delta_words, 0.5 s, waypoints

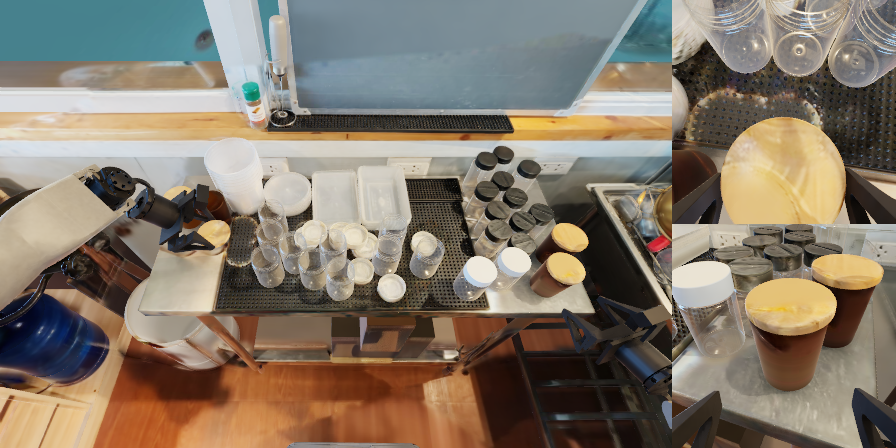R 501 648 238, -29 30 91, 95 0 30, 82. L -283 618 402, 57 82 9, 15 0 -99, 72. Base. Head 0 55. Camera 721, 0 82 57, 100 0 0

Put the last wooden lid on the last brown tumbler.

R open 2 L left 51 up 41 away 48 ccw 1 close 41 B500500500 E500500
